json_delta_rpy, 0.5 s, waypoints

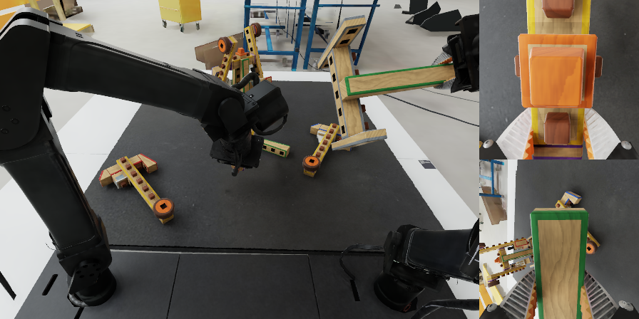R 208 -327 391, 73 -3 -68, -68 -16 -72, 31. L 252 12 163, 55 -6 -83, -22 -97 -7, 31. Camera -218 11 557, 77 0 -64, 1 -100 1

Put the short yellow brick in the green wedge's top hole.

{"right": {"position": {"x": 21.5, "y": 10.4, "z": -3.0}, "rotation": {"roll": -4.2, "pitch": -1.2, "yaw": 11.1}, "grip": 0.21}, "left": {"position": {"x": 3.4, "y": -3.2, "z": 60.2}, "rotation": {"roll": -6.9, "pitch": -10.0, "yaw": 11.2}, "grip": 0.21}}
